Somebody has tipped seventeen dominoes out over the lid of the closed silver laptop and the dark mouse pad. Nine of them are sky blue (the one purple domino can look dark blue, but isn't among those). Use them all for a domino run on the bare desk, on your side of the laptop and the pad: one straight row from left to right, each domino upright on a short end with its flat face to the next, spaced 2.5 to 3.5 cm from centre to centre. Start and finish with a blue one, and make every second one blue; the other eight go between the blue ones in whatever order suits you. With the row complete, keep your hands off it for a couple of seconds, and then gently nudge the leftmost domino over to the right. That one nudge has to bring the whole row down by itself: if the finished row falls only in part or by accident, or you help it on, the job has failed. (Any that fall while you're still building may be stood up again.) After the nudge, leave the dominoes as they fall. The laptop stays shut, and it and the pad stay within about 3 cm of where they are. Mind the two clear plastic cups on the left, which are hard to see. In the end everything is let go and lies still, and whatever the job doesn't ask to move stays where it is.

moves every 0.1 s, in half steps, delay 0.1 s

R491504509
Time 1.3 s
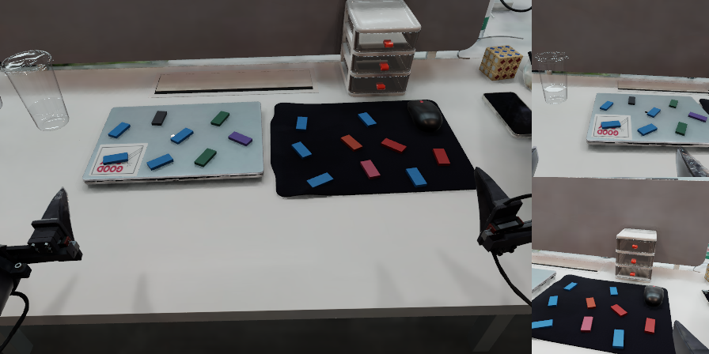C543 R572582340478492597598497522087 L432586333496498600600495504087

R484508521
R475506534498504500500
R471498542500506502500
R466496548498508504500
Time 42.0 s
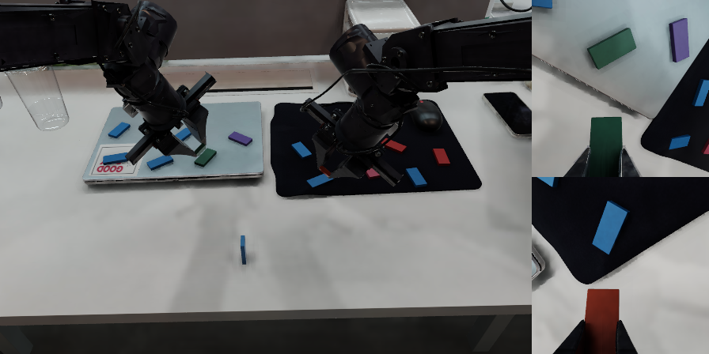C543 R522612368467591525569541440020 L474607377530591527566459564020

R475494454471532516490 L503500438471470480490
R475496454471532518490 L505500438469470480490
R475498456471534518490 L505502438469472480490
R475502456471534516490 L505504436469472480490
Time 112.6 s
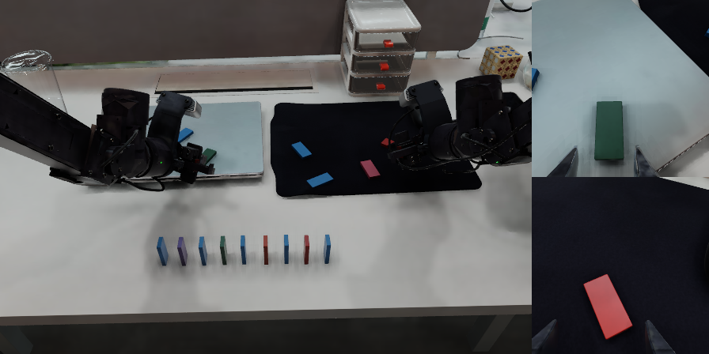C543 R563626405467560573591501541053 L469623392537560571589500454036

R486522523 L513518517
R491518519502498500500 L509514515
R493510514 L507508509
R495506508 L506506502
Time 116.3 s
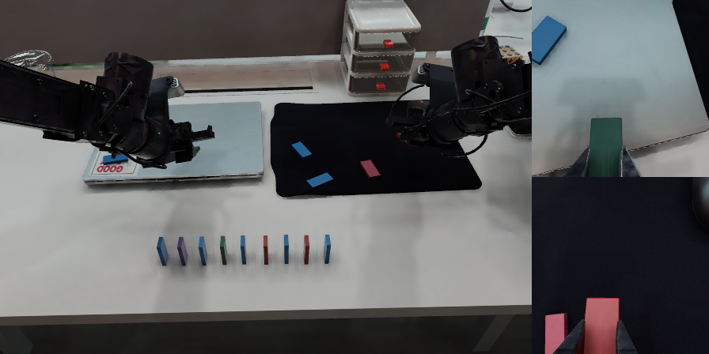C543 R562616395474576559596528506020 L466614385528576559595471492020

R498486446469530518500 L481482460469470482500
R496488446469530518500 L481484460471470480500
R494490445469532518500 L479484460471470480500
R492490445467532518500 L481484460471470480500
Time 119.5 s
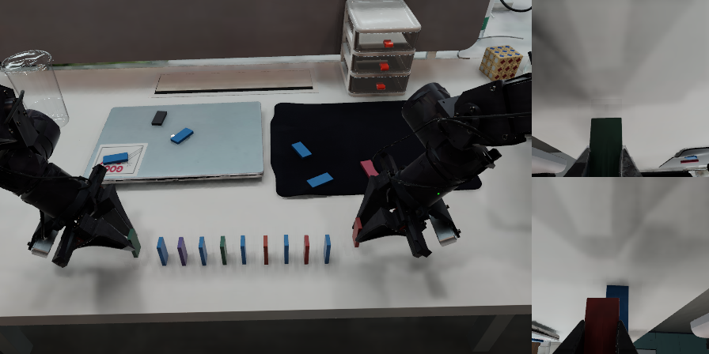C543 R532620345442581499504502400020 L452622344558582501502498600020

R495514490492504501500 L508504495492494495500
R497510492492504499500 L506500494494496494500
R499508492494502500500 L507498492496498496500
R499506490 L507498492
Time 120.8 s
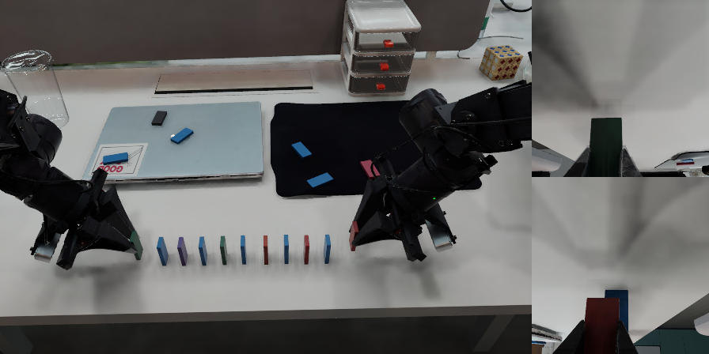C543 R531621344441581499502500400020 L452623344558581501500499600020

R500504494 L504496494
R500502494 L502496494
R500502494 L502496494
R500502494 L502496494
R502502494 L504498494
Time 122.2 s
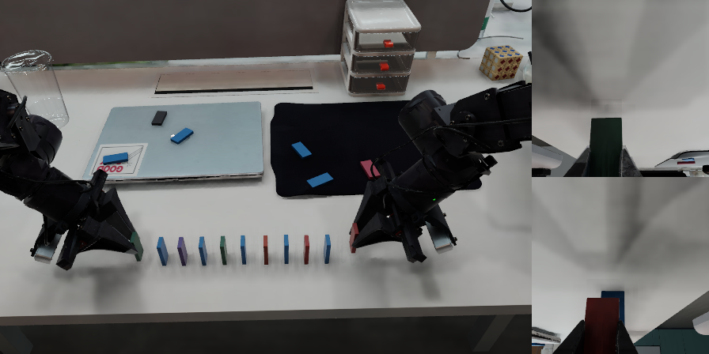C543 R531622344441581498502498400020 L453623343559580500499501600020

hold
R498508498498500500490 L502504498500500498490
R496512496 L504506498
R494512498 L504506502
R494510502 L504508504
R492512501 L506512502
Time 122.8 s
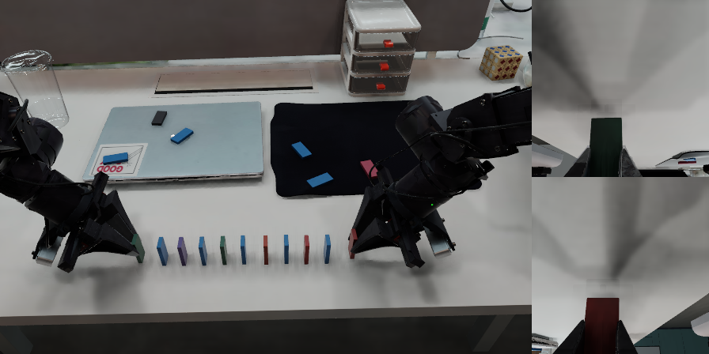C543 R530624343441581497502497400020 L453624343560580500499500600020

R494510502 L504510500
R496508502 L502508502
R498508504 L502506502
R498506502 L502506502
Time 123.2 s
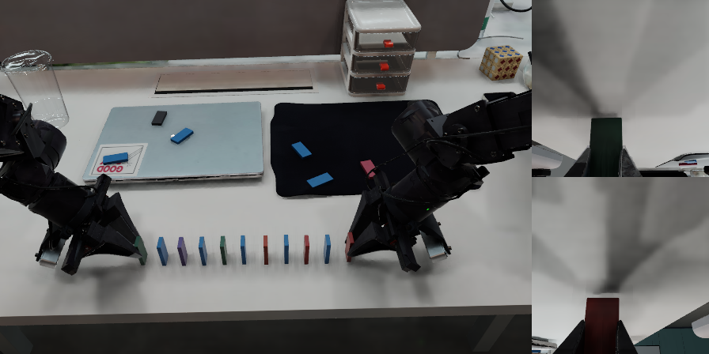C543 R530625342441581497502497400020 L454625343560580500499500600020

R498504504 L502504502
R500502504 L500504502
R500502504
hold
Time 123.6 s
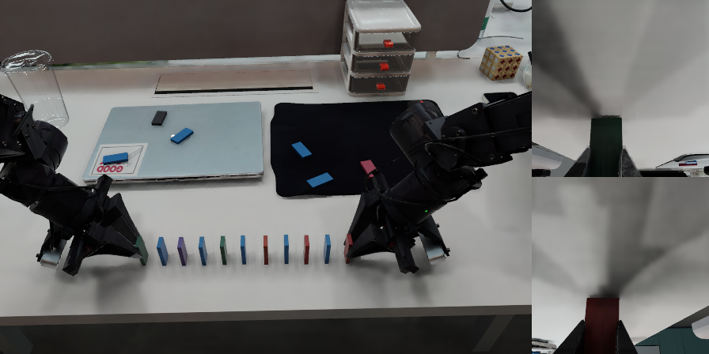C543 R529626342441581497502497400020 L454625343560580500499500600020

hold
hold
hold
hold
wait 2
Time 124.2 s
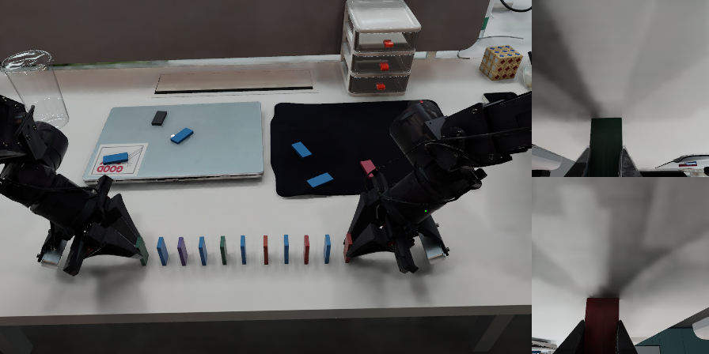C543 R529626343441581497502498400020 L454625343560580500499500600020

hold
R502500500500500500518 L500500500500500502518
R502500500500500500518 L500500500500500502518
R500500500500500500513 L500500500500500500513
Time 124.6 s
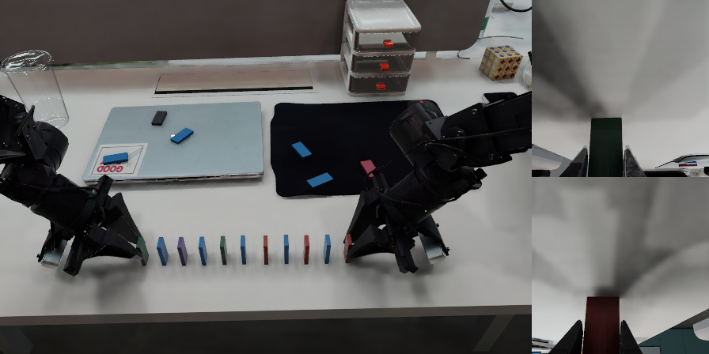C543 R529626343441581497502498400036 L454625343560580500499500600036

hold
hold
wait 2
R504494500502500498500 L496494500
R508488501 L492488499502502502500
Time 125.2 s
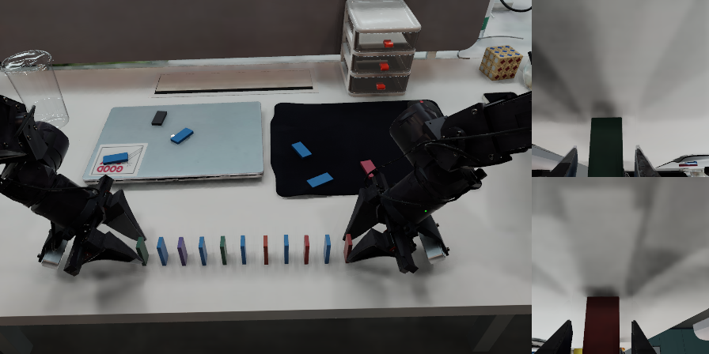C543 R530626343442581497502498400036 L454625343560580500500500600037

R514478503506492496500 L486476503508506505500
R516472505513488493500 L482470505513512509500
R518468507521480488500 L477466508519520513500
R519466509525474484500 L477468512525526516500
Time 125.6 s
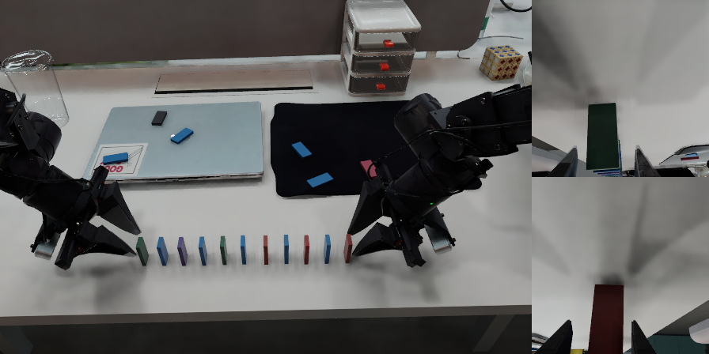C543 R532622344445583499508504400036 L452621344557582502506493600037

R517466515527472484500 L479468518529530518500
R517468517527472484500 L478468522529530518500
R512472523527470482500 L482470529529530518500
R510472527529470482500 L484472531529530518500
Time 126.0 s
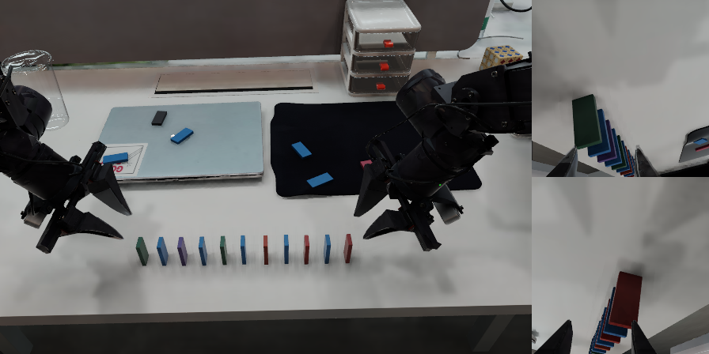C543 R535615348454589506528521406036 L448614349549587508527475593037

R506478531529470482500 L487476535531530518500
R504482532527472482500 L487476537531530518500
R501484538527472482500 L491480541531530520500
R499488538527470482500 L490482547533530520500
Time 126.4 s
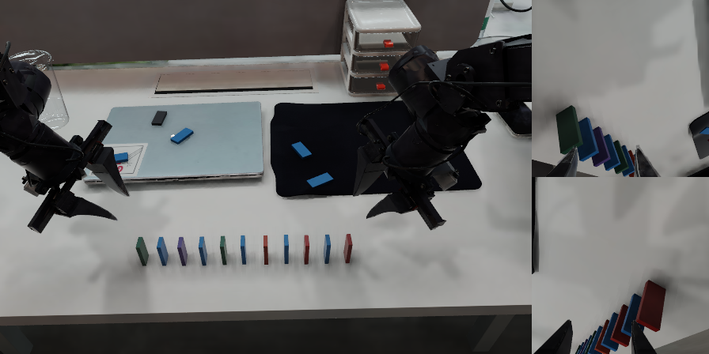C543 R535612354460591513544532416036 L447611354544589514544465583037

R499492540528470480500 L492484548533530518500
R497492540530472480500 L492488550533530518500
R495492542531472482500 L494490550533530518500
R493492546531470482500 L496490552533530520500
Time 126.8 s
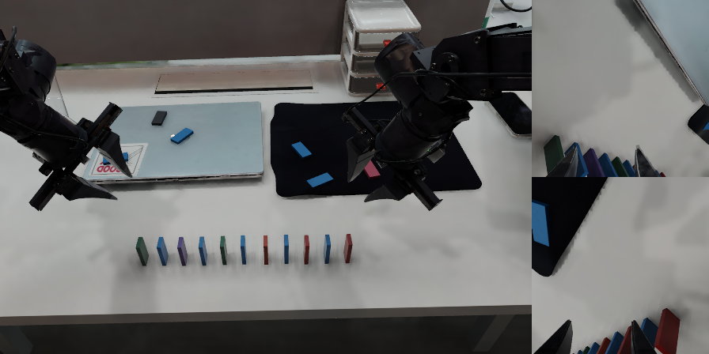C543 R534612362468592523563539433036 L447609363538589524564455563037

R490494547531470482500 L498490554533530520500
R489494545531472482500 L498492554533530518500
R489496545531472482500 L498494554535530519500
R488496547531472482500 L498494554535530521500
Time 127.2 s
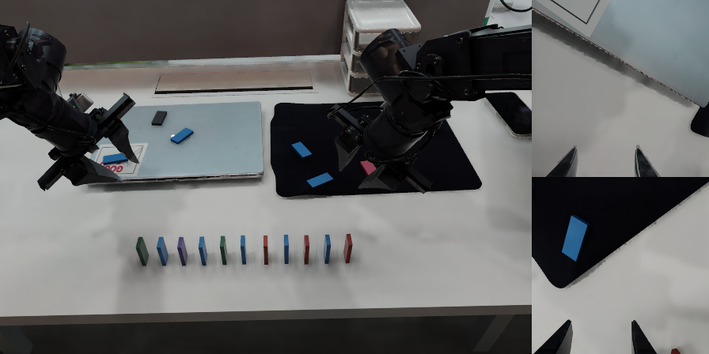C543 R532612369473590534578541452037 L447609371535587534578452541037

R488496547531472482500 L500494554535530521500
R486496547531470484500 L500494554535530519500
R486498547531470484500 L500494556535528519500
R486498549533472482500 L502494556535528519500
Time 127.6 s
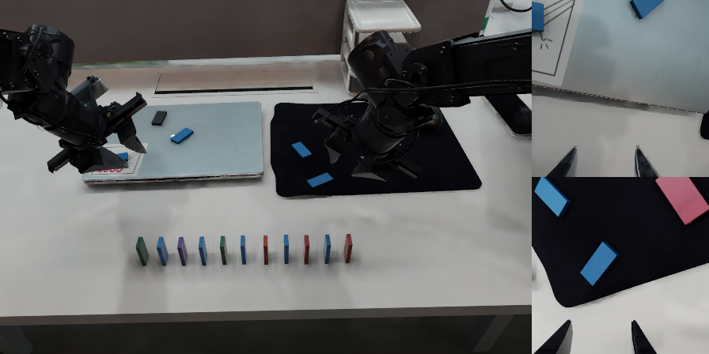C543 R530613377474586544588539474037 L448609380534583543588455517037

R484500547533472482500 L504496556535530519500
R485502545533472482500 L504496556537530519500
R485502543531472482500 L506496557537530519500
R485502543531472482500 L508496555537530519500
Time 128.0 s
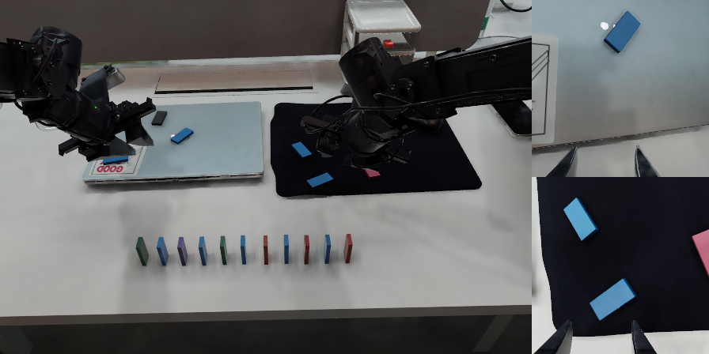C543 R527615384474580554594533497037 L449611388535578552593463493037

R485504543533472482500 L510500553535530519500
R485506543533472482500 L510500553537530517500
R485506543533472482500 L510500551537532517500
R483506543533472482500 L510500551537532517500
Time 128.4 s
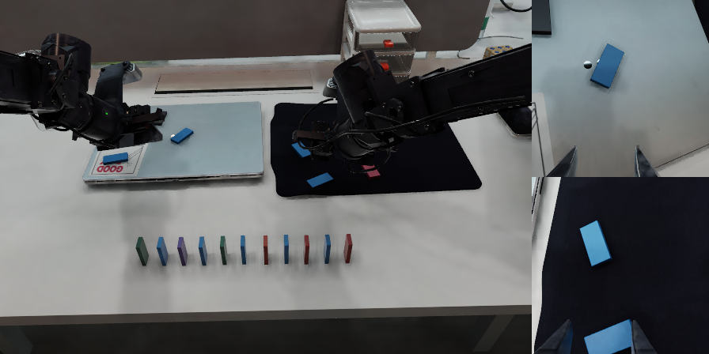C543 R524619391472573563596521519037 L451614396539571559592475469037

R485506539531474484500 L511502547535528517500
R489504535529476484500 L509500545533526516500
R494498526521484492500 L506492533525516510500
R494498522519486493500 L506494527521514508500
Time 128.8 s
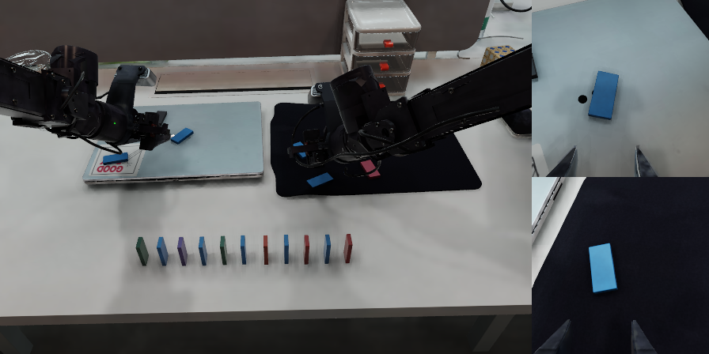C543 R523621395469566568594510533037 L452617401542566563588487454037

R493500519517488493500 L506494527519514507500
R493500518514490495500 L506498523518512507500
R495500516512490497500 L504494520516510507500
R495500516512490497500 L504494522516508505500
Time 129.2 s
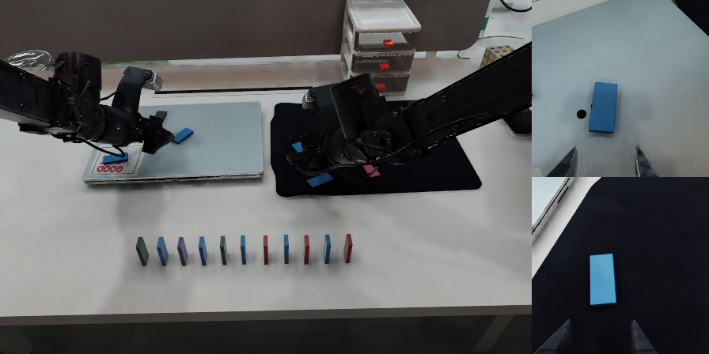C543 R522623397467563570592505539037 L453618403544563564585493448037

R495500514510492497500 L504496520514508505500
R495500512510494497500 L505496518514508505500
R495498512510494497500 L505494516514506505500
R497498510508496499500 L503492514512504503500
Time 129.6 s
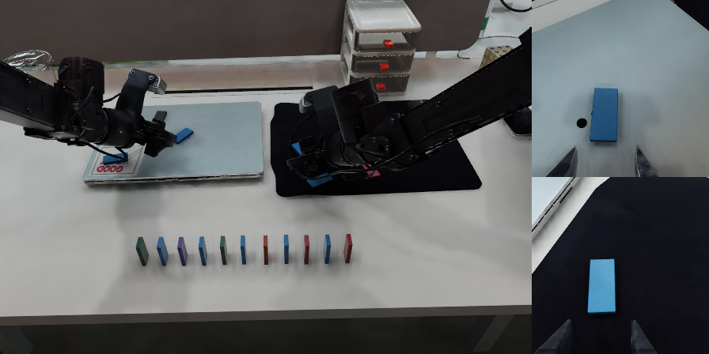C543 R521625399466561571590501543037 L454620405545561565583497444037

R497496508506496500500 L503490512510504501500
R498492506 L501492510508502501500
R500492506 L501490508506502500500
R500492506 L499490508506500502500
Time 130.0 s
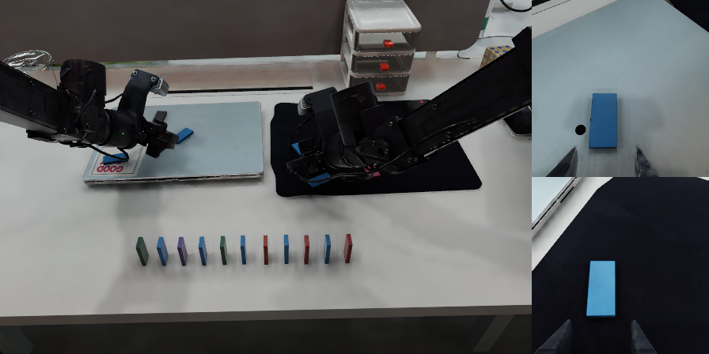C543 R521625399465561571590500543037 L454620405546560565582498443037

R500492506 L499490508
R500492506 L499490508
R500492506 L497490508
R500492506 L497490508
R500494504 L497490508
R500494502 L497490508
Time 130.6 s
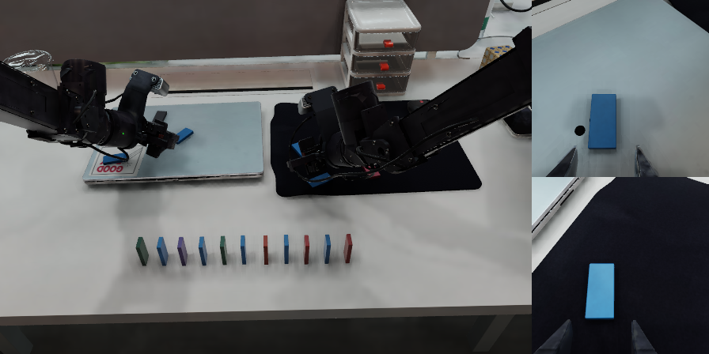C543 R521625400465560572590500544037 L454620405546560565582498443037

L497490508
L497490508
L497490508
L497490508
L500492506
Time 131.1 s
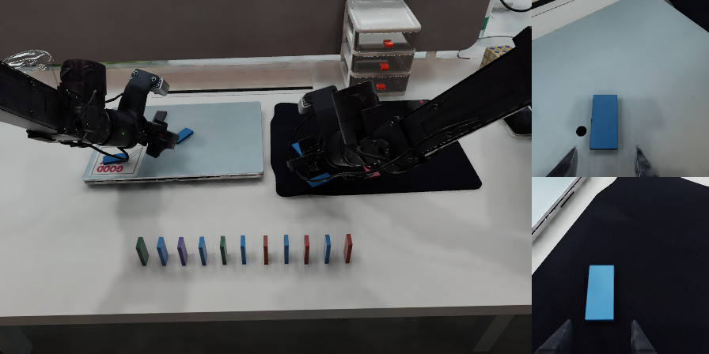C543 R521625400465560572590500544037 L454620406546560566582499443037

L500494504
L500494504
L500494504
L500494504
L500494504
L500494504
hold
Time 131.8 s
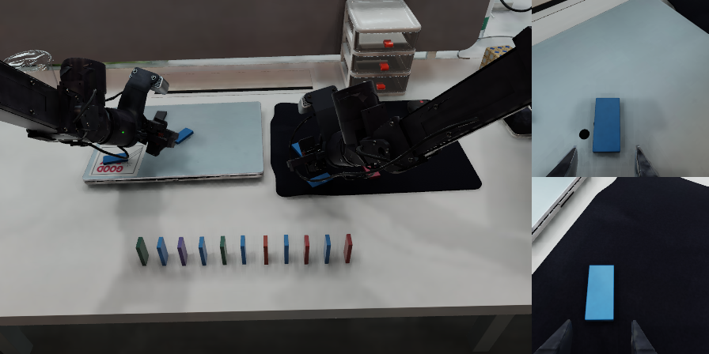C543 R521624400465560572590500544037 L454619406546560566582500443037

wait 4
R493508508 L506508506
R487518515 L509518513
R480526521 L513528517500502498500
R479532518498498498500 L513534517
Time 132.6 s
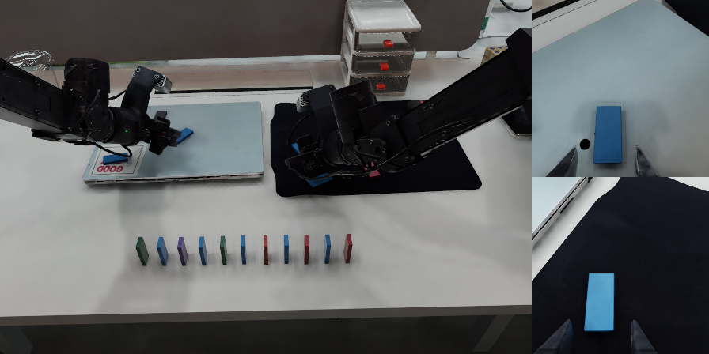C543 R519626402465559572590500544037 L456621409546559567582501443037

R481524517 L511526515
R485520513500498500500 L511520511
R489516507 L505512508
R492512503 L502510504
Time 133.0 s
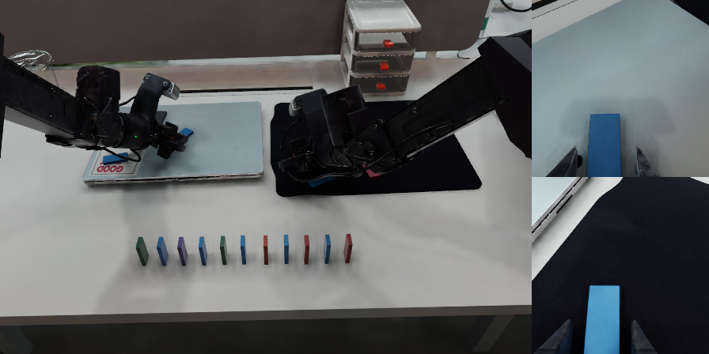C543 R517629405464560572590500545037 L458625411547559566582501442037

R494506502500498500463 L500508502498500500463
R494506500498498500463 L500506500498500500463
R496506500498498500478 L500506498498500500478
R498508500498500498481 L500508496496500500481
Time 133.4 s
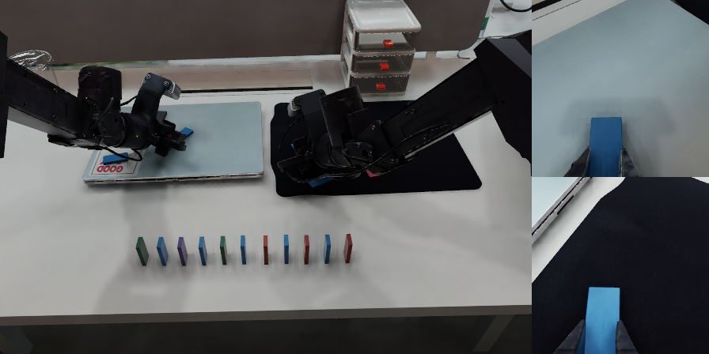C543 R517629405463559572589500545020 L458625412547558567582501442020

R498510498498500498481 L500508498496500500481
R498510498498500498481 L500508496496500500481
R498502496 L498500494
R500494494496500500490 L497494492496498498490
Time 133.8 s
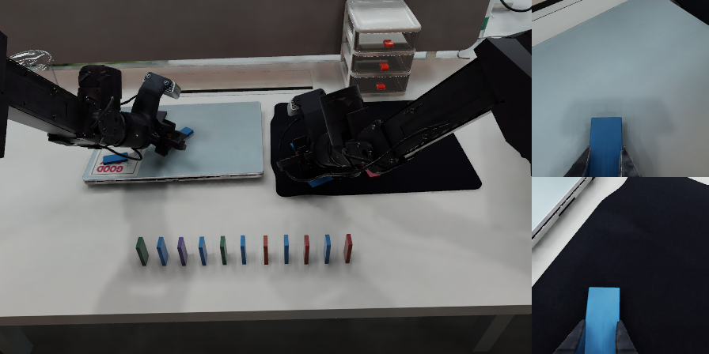C543 R517629405463559572589500545020 L458625412547559566582500442020

R503482488490506503490 L495482486490492495490
R505470486487512507490 L493472481484488493490
R507466482479520512490 L490470475477478488490
R512466479473526514490 L488472469471472484490
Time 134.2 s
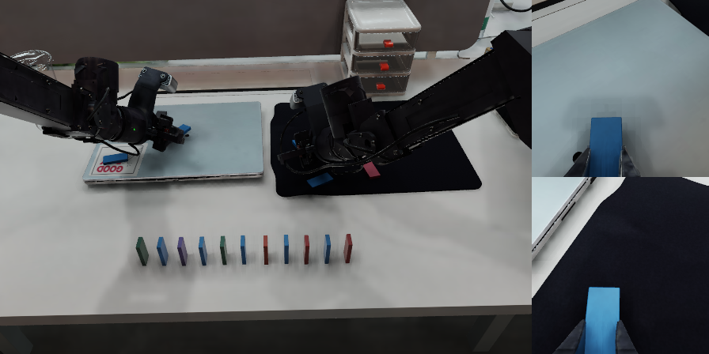C543 R518623403466564569592508538019 L456619409543563565586492450020

R514468473469528516490 L485474463467470484490
R516470469469530516490 L485480459465470483490
R519472465469530516490 L485486455465470483490
R519474463469530514490 L485486455467468482490
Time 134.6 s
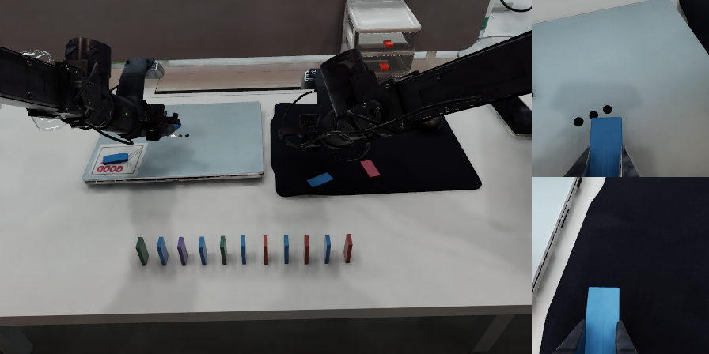C543 R520616397470572563595523519019 L454614402539570560592476469020

R521476463469530514490 L483488453467468482490
R521478459469528516490 L484492451467468484490
R521480457469528516490 L482496449465468483490
R521480459469528516490 L482496447465468483490
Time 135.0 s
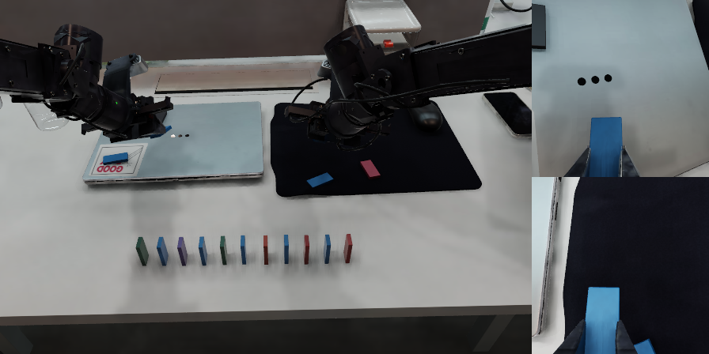C543 R524610391473579554594534498019 L452611394535577553593463492020

R523482458469530516490 L482498447465468483490
R523482456469530516490 L482498447467468484490
R524486454469530516490 L484500447467468484490
R524488454469530516490 L484500447467468484490
